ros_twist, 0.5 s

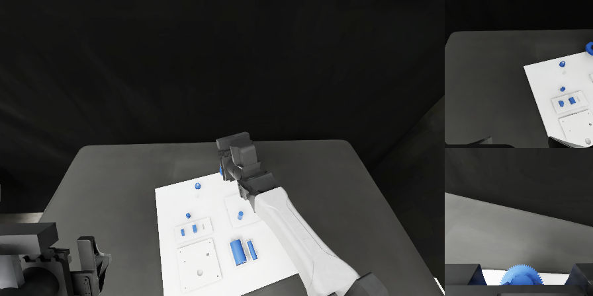R 629 -56 82, 79 24 -56, 29 -96 -1, 30. L 341 243 228, 76 -2 -65, -3 -100 0, 74. Camera 269 -7 642, 63 -4 -77, -6 -100 1

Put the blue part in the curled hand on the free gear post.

right_twist: {linear: {x: -0.074, y: 0.116, z: 0.003}, angular: {x: 0.03, y: -0.11, z: 0.29}}
right_gripper: {position: 0.000}
left_twist: {linear: {x: 0.000, y: 0.000, z: 0.000}, angular: {x: 0.00, y: 0.00, z: 0.00}}
left_gripper: {position: 0.074}
